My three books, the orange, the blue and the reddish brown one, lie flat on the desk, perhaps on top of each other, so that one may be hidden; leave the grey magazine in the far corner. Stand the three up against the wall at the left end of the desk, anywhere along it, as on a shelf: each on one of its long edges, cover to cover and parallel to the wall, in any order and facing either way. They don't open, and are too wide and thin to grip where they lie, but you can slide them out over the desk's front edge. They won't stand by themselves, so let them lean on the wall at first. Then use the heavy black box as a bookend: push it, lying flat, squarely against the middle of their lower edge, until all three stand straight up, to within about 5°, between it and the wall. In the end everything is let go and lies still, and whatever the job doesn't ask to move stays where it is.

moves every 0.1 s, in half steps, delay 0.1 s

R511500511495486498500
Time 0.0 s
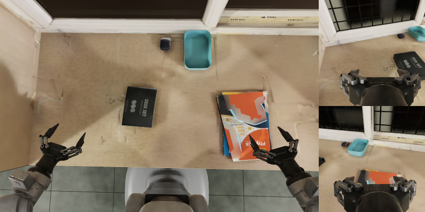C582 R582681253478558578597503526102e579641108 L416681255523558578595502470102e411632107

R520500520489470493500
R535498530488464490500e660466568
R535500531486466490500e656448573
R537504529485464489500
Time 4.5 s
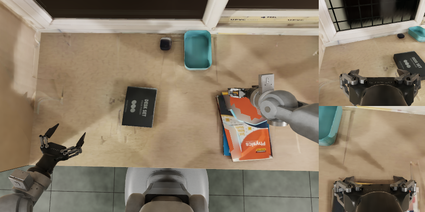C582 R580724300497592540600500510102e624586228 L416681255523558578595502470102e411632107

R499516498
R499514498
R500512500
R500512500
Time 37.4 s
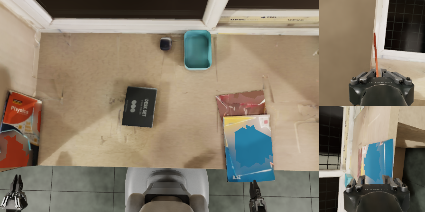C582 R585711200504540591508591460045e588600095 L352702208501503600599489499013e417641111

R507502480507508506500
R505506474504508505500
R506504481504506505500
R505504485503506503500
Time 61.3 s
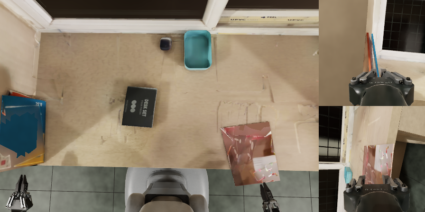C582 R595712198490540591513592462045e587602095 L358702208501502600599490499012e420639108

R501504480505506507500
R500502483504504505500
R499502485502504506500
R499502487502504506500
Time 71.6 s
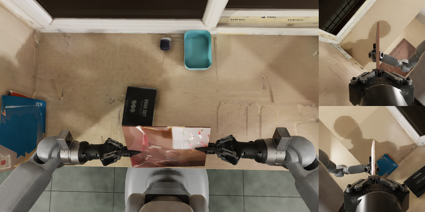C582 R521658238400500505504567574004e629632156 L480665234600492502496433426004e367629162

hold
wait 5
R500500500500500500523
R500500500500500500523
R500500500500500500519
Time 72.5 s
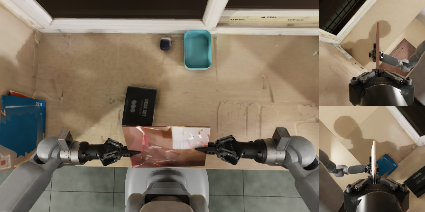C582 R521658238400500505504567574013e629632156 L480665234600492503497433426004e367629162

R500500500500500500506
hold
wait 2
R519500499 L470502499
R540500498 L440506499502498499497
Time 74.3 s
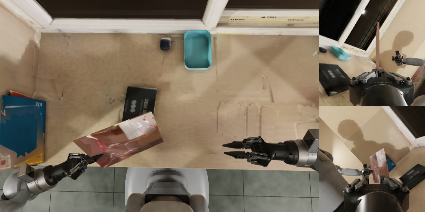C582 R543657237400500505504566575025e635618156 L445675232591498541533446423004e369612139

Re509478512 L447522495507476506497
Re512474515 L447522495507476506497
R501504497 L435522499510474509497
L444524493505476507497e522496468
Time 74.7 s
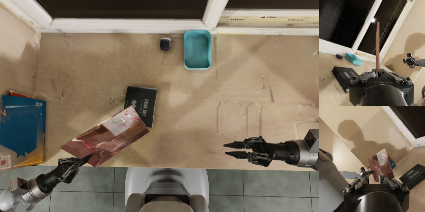C582 R543657237400500505504566575025e636615157 L434679231583499556549452427004e374612129

L445522495505476509497
L436524494508472510497
Re507480512 L444522493505476507497
Re509478514 L443522496503476507497
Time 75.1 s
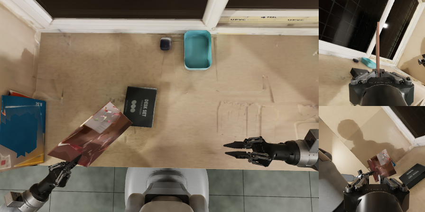C582 R543658237400500505504566575025e636614157 L422683230572500570564459435004e380612122

L435522497506472511497e555528453
L442522494505476509497e558532456
L441518497505476509497
L433518498506474511497
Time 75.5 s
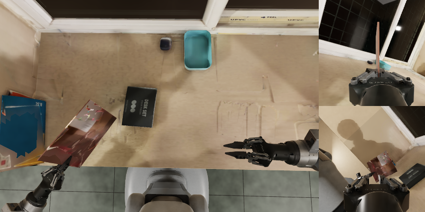C582 R543658236400500505504567574025e637612159 L411687229558501581576465446004e390617114

Re507482512 L442520494504476509497e553530471
Re507482512 L440520495502476510497e563538470
L431518498504472511497
L439516497504476509497
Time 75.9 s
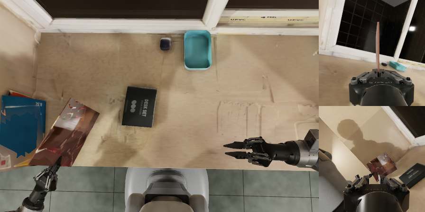C582 R543658236400500505504567574025e638611160 L398691228543503590587472459004e400622109

L442518494501476508497e552534485
L432520496502472510497e565542484
L438516496502474510497
Re504484511 L438514496502476512497
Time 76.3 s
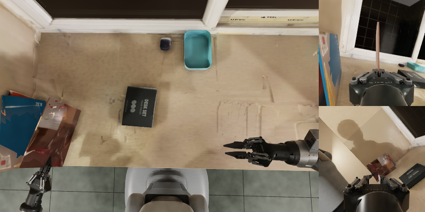C582 R543658237400500505504567574025e638610160 L386695227526504596594479475004e410628106

Re505484513 L434516495502474512497e545536500
L442518494501476508497e546538502
L449514496502482506497
L456514497502486506497
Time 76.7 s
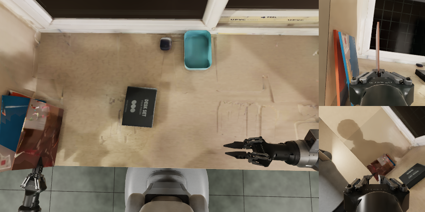C582 R543658236400500505504567574025e639609162 L375698226510504599598485490004e417633106

L460514496500488506497
L469512497500490504497
L474508499501492504497e518524508
Re504488509 L480508499e517526511
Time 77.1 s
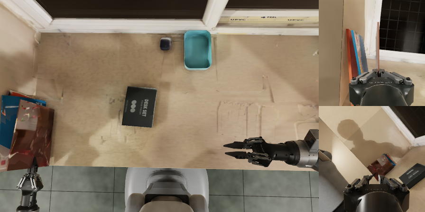C582 R543658236400500505504567574025e639608162 L368701226503503600599489498004e418637108

Re504486511 L482508498
L484508497
L487506501
L485504501
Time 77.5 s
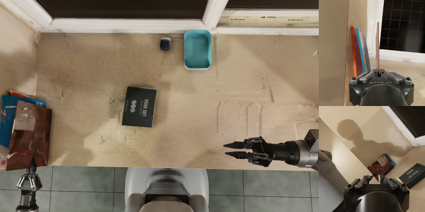C582 R543658236400500505504567574025e639607163 L366703225502503600599489498004e419640109

L485504501
L487504501e507516508
L491504499e511514507
L495502498
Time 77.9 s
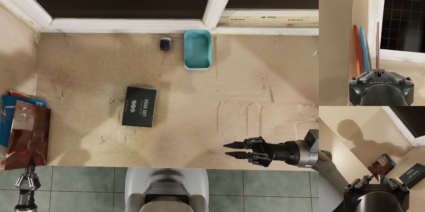C582 R543658236400500505504567574025e639607163 L364703226502503600599489498004e419641110

hold
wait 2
L497502499500500500514
L497502499500500500508
L498500501500500500505
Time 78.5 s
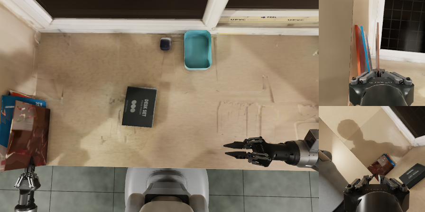C582 R543658237400500505504567574025e639607163 L363703225502503600599489498009e419642111

hold
hold
hold
L501500480
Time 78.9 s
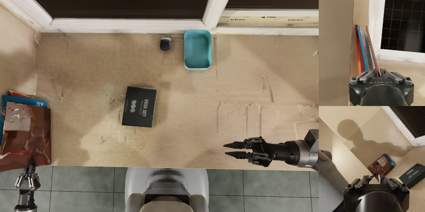C582 R543658237400500505504567574025e639607163 L363703225502503600599489499011e419642111

L500500460
L497502435
L497502424
L498502432
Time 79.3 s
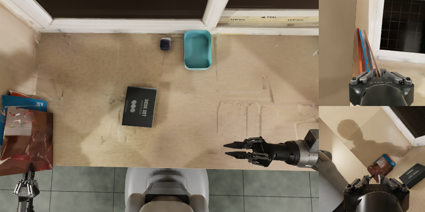C582 R543658237400500505504567574025e639607163 L363702217503502600599489498011e420640109

L518498468489508504509
L539494496479520508509
L555482526478530509517
L560482546478530509512e471454485
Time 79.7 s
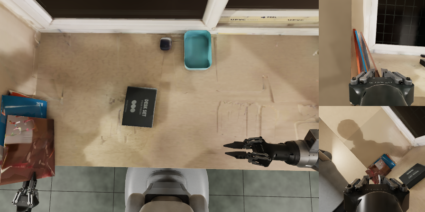C582 R543658237400500505504567574025e639607163 L367702211510513599599492491020e419633105

L565482552478532510518e467456491
L562478549478532510512
L560478550476532511518
L563480549476530511512
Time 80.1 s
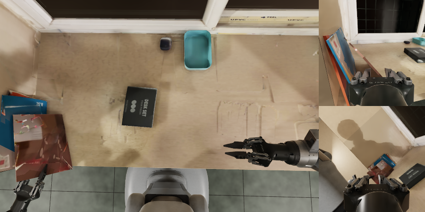C582 R543658237400500505504567574025e639607163 L378700221529531590595496471041e411623103

L565480548478530510518
L565480548478532510512
L541488529488520507508
L541488529489520506512
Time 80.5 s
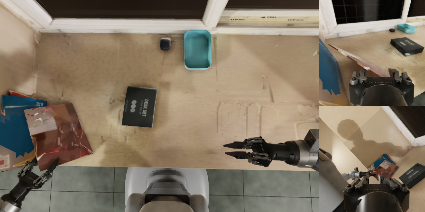C582 R543658237400500505504567574025e639607163 L390697230543547577588496453059e399615107

L550496530479524508511
L542486531488520507507
L544490526490520508511
L551502528485524510509
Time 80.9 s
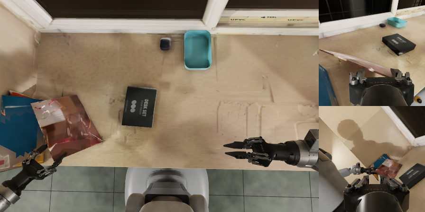C582 R543658237400500505504567574025e639607163 L397696235550557565581495442071e389611112

L549490533490522508507
L549494528490520508510
L554502531486522509508
L554496531490522508506
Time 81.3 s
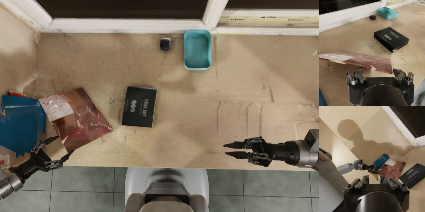C582 R543658237400500505504567574025e639607163 L406696241555566551572494431083e380609121

L555500526490522508508
L560506529489524511507
L559500531493524509505
L557504526493522509506
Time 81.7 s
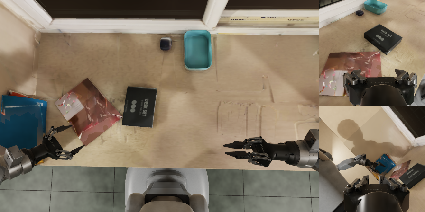C582 R543658237400500505504567574025e639607163 L417696248557573537561493421093e369607137

L559510527492522512505
L564508527493524511500
L565510525495524510500
L565514525495524510500
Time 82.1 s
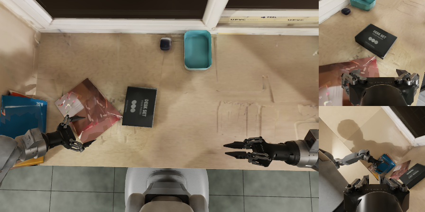C582 R543658237400500505504567574025e639607163 L429697254556579525548494412098e361603157

L567514524495524510500
L537512512498514507500
L533516513498514507500
L551520517499518509500
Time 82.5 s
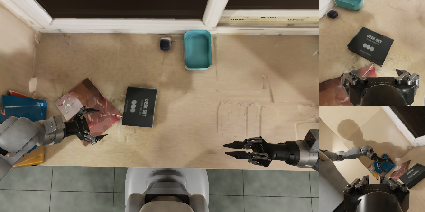C582 R543658237400500505504567574025e639607163 L440699259554583516536495407098e357593181

L561518526501524513500
L540518509498516507500
L538516516500516506500
L550522519499518509500
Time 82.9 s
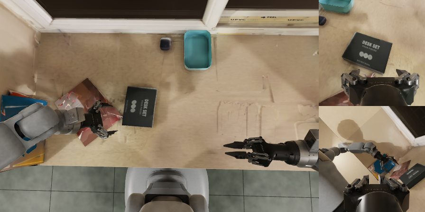C582 R543658237400500505504567574025e639607163 L451702263551586509524497403098e362583205

L564518527502522510500
L539516517501514508500
L539516517501514508500
L551520521501518508500
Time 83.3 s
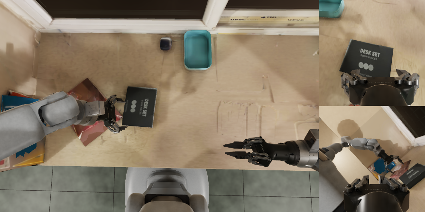C582 R543658237400500505504567574025e639607163 L461705267546589504511498401098e371579224

L559518527502520510500
L538514522501512508500
L532512518502510506500
L527514515502510506500
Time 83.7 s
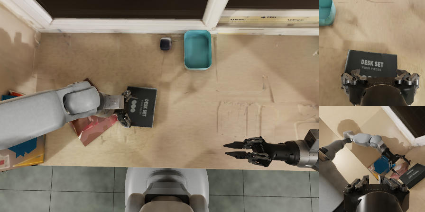C582 R543658237400500505504567574025e639607163 L472708271541591500499500400098e382579238

L529510515500512504500
L522508513500508504500
L518508513501506504500
L514508508
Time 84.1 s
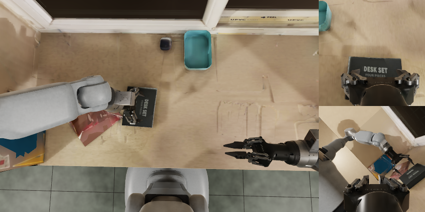C582 R543658237400500505504567574025e639607163 L477710274538592497492500400098e389579244

L511506507501504502500
L508506505
L508504505501504502500
L508506505499504503500e523492515
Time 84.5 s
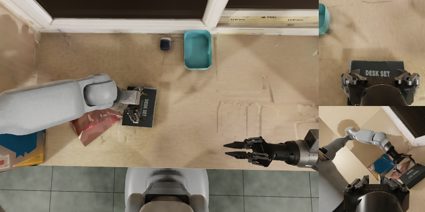C582 R543658237400500505504567574025e639607163 L480711275538593497490501401098e393579247

L508504505499504503500e525492516
L502504506
L497502503
hold
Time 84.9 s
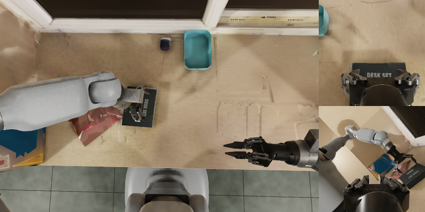C582 R543658237400500505504567574025e639607163 L482711276536593496488500401098e395578249

L497502499
L497502499
L497502499
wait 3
L479498508501484497500
L460496517500468496500
L450496519500464494500
L453494518500464494500
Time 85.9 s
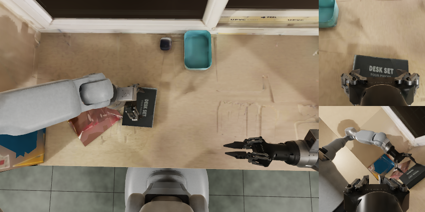C582 R543658237400500505504567574025e639607163 L476711279539592501502500400098e390579244

L451496517500462494500
L453496516500464494500
L454498515499464496500e464502460
L454498515499464496500e469500465
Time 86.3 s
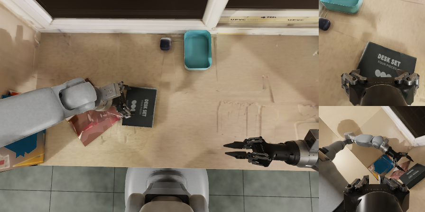C582 R543658237400500505504567574025e639607163 L465710283540590513533499406098e378582234

L452498514499464496500
L449500513499462498500
L453502511499464498500
L456502508499464498500
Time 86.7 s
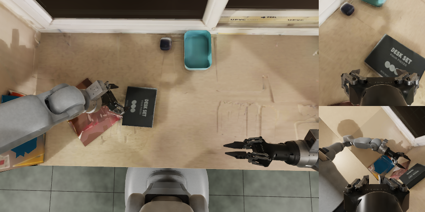C582 R543658237400500505504567574025e639607163 L455710286538590522554498416098e373583227

L453502511500464500500e483498472
L454502509500464500500e487496477
L450502510500464500500
L452506508497464499500
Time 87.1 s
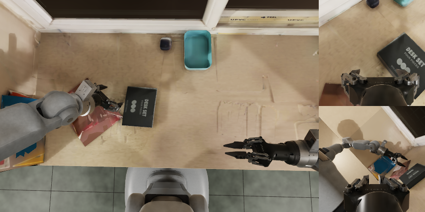C582 R543658237400500505504567574025e639607163 L444711289529590532577498436098e369584221

L452504510498462501500
L453504511500464500500
L454504509500464500500
L452506508498464501500e495500491
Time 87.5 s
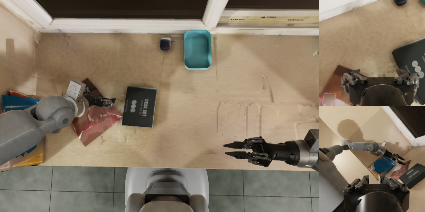C582 R543658237400500505504567574025e639607163 L435712291521590538590497457098e366585217

L455504511498464501500e498498494
L450504510499464503500
L449504511499462503500
L450506510498462501500
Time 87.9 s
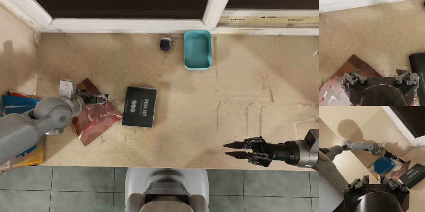C582 R543658237400500505504567574025e639607163 L425713293509591540598498483098e366586215

L449506513500464500500
L447506512499464503500
L446506510499462503500
L452504514501464502500
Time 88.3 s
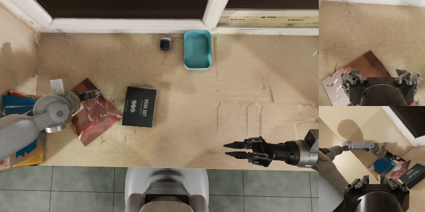C582 R543658237400500505504567574025e639607163 L413715295496591540599498514098e366587215

L453504511498466501500
L461504510498472501500
L468502510501478502500
L482502505501488502500
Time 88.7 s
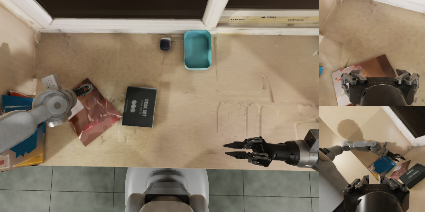C582 R543658237400500505504567574025e639607163 L406715296488592538594499533098e366588216

L484500504500490500500
L484500504498488501500
L483500506499488503500e507492512
L488500507500490500500
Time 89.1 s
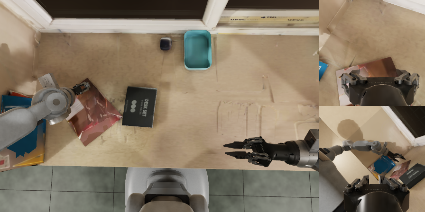C582 R543658237400500505504567574025e639607163 L402716297484592536591500541098e366588217

L486502503500492500500
L484502502500492500500
L485502501500490500500
L490500502501492502500
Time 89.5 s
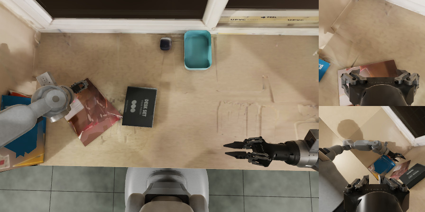C582 R543658237400500505504567574025e639607163 L400716297482592535588500547098e367587219

L496500501
hold
hold
hold
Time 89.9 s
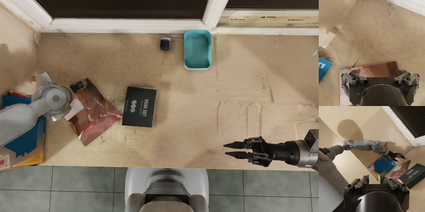C582 R543658237400500505504567574025e639607163 L399716298480592535587500549098e368588219

L483510522
L467520538
L460520541500496500500
L470524528
L482526520
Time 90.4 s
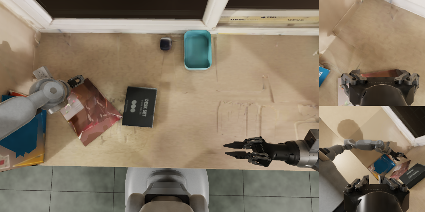C582 R543658237400500505504567574025e639607163 L394721304481592534587500550098e370589223

L487526511
L488520509e515496522
L490514508e514492520
L491510505
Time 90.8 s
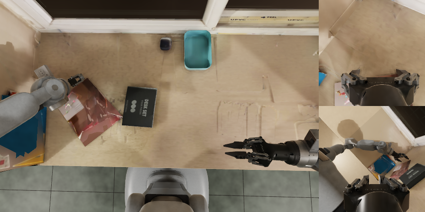C582 R543658237400500505504567574025e639607163 L392725306481592534587500550098e372590226

L494512502
L499514498
L499514498
L499512498
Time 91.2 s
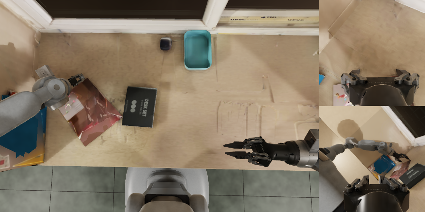C582 R543658237400500505504567574025e639607163 L392727306481592534587500550098e373590228

L497510499
L499508496
L498506494e505494509
L498506494e505494509
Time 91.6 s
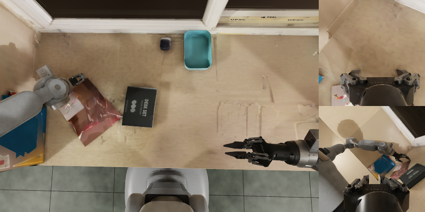C582 R543658237400500505504567574025e639607163 L392728307481592535587499550099e373590229

L497506493
L499506492
L499506492
L499506492
L499506492
L499506492
L499506492
L497506493
L499506492
L499506492
L505506485
L512504476
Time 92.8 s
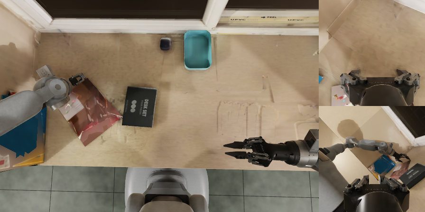C582 R543658237400500505504567574025e639607163 L392728307480592535587499550100e374589229

L527504470498506501500
L537504473498512501500
L544504475497514499500
L544504475497516499500
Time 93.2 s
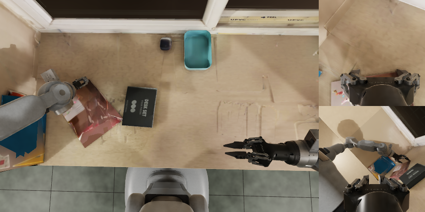C582 R543658237400500505504567574025e639607163 L398728303482592536589500545099e374589229

L544504475497516499500
L544504470497516499500
L544504468500516500500e508486510
L541504467500514500500e509486512
